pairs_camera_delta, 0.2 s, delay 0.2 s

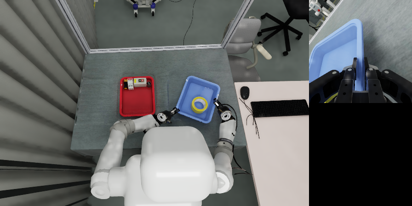R 441 -19 1267, -11 -58 81, 72 51 46, 15. L 160 56 1234, 67 -23 71, 49 -57 -66, 14. Camera 1234, 1 -37 -93

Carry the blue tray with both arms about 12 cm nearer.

R: position x=+4 y=-18 z=-42 rotation rx=+0.9 ry=-0.1 rz=+0.0 grip=-15 | L: position x=+5 y=-20 z=-42 rotation rx=+0.4 ry=+0.2 rz=-0.1 grip=-14
